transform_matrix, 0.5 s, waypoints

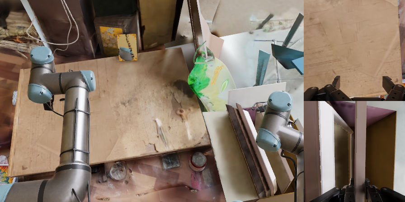R 433 -509 203, -7 -29 -95, 0 -96 29, 21. L 756 400 236, 2 18 -98, -98 18 1, 87. Camera 69 74 1231, 52 -9 -85, -17 -99 0
right matrix: 0.997 -0.003 -0.071 0.433 -0.024 -0.956 -0.294 -0.509 -0.067 0.295 -0.953 0.203; gripper: 0.021
left matrix: -0.183 -0.983 0.025 0.756 -0.967 0.185 0.176 0.400 -0.178 0.009 -0.984 0.236; gripper: 0.087

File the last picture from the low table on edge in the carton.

right matrix: 0.997 -0.002 -0.073 0.433 -0.023 -0.956 -0.292 -0.508 -0.069 0.293 -0.954 0.197; gripper: 0.000
left matrix: -0.183 -0.983 0.025 0.756 -0.967 0.185 0.177 0.400 -0.178 0.009 -0.984 0.236
